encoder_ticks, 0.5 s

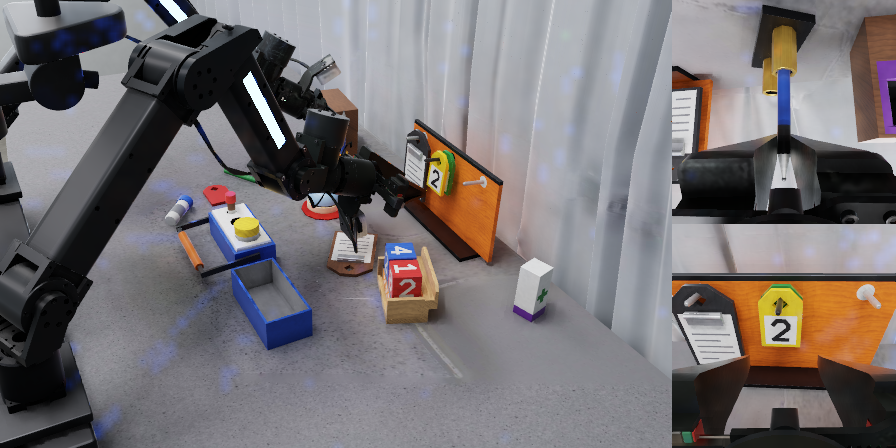R joints 24 139 80 40 25 -170, 582 -70 106, 94 -3 -34, -4 -100 -2, 60. L joints -3 134 82 23 12 8, 603 186 106, 82 -25 -51, 30 95 0, 10. Camera 23 -833 611, 41 74 -53, 87 -49 0
2322,3631,2955,2504,2329,111,60,2013,3575,2981,2305,2187,2136,10

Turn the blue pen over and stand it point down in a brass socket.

2309,3543,2720,2733,2166,110,26,2014,3521,2990,2250,2184,2135,0
